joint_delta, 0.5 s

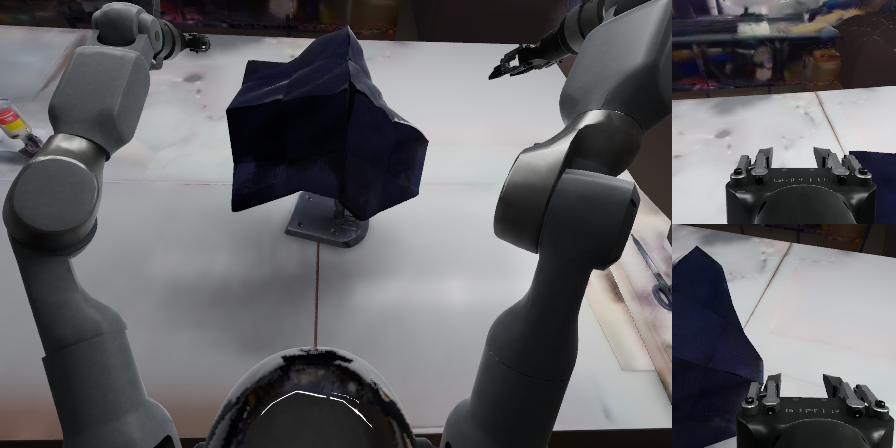R joints -104 -86 -11 41 150 -41 -74, 686 -386 560, 61 17 -78, 27 -96 0, 49. L joints 129 67 -78 -29 -124 41 6, 895 293 495, 86 -10 -49, -12 -99 0, 50. Camera 2 -4 972, 58 -5 -81, -2 -100 4

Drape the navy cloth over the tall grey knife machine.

done
